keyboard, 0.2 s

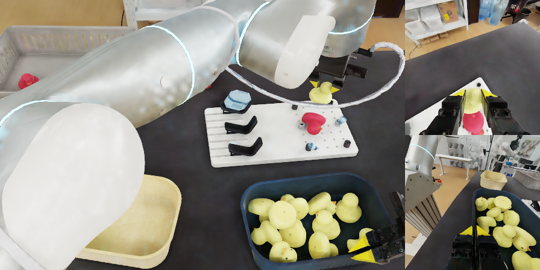R 241 629 307, -77 64 -4, -13 -10 99, 5. L 250 593 667, 18 92 36, 90 0 -45, 28. Camera 683, -1 75 67, 100 1 0

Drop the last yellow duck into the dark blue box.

R> x5 L> x28
